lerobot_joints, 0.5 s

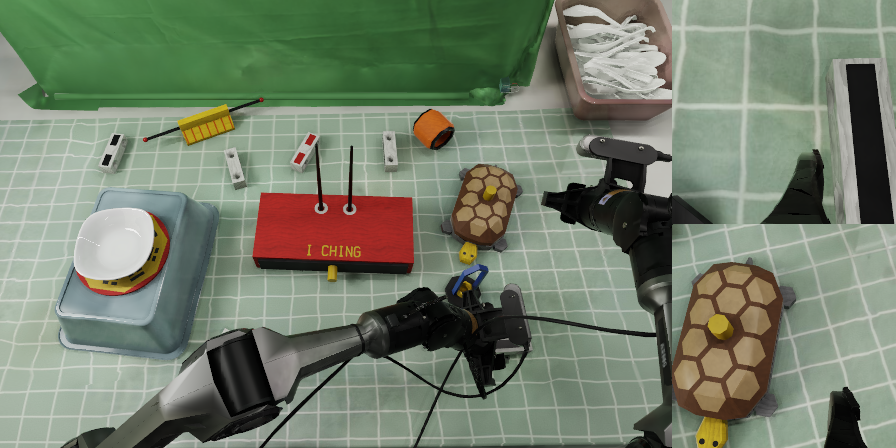R joints -12 82 -65 2 42 -2, 371 -373 203, 56 -11 -82, -19 -98 0, 38. L joints -66 137 -110 -20 31 32, 204 -276 34, 5 -64 -77, -100 -7 0, 50. Camera 6 -30 848, 45 2 -89, 2 -100 -2
{"right_j1.pos": -12.1, "right_j2.pos": 82.2, "right_j3.pos": -64.8, "right_j4.pos": 1.9, "right_j5.pos": 41.6, "right_j6.pos": -2.1, "right_grip.pos": 38, "left_j1.pos": -66.3, "left_j2.pos": 137.4, "left_j3.pos": -110.0, "left_j4.pos": -20.4, "left_j5.pos": 30.9, "left_j6.pos": 31.8, "left_grip.pos": 50}

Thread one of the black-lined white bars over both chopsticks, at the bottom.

{"right_j1.pos": -12.1, "right_j2.pos": 82.2, "right_j3.pos": -64.8, "right_j4.pos": 1.9, "right_j5.pos": 41.6, "right_j6.pos": -2.1, "right_grip.pos": 39, "left_j1.pos": -66.6, "left_j2.pos": 141.3, "left_j3.pos": -114.6, "left_j4.pos": -19.7, "left_j5.pos": 31.2, "left_j6.pos": 30.5, "left_grip.pos": 51}
